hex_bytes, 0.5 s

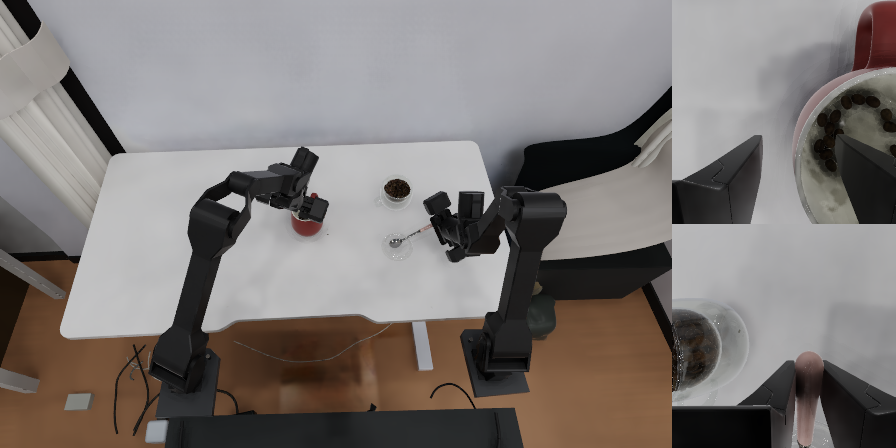R 278 963 580, -23 74 63, 45 66 -61, 9. L -113 956 625, -6 94 34, 94 16 -29, 37. Camera 1032, 1 86 51, 100 -1 0

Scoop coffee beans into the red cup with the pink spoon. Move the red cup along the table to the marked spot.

800800800800800800FFF8047FA6E57EE81480F816
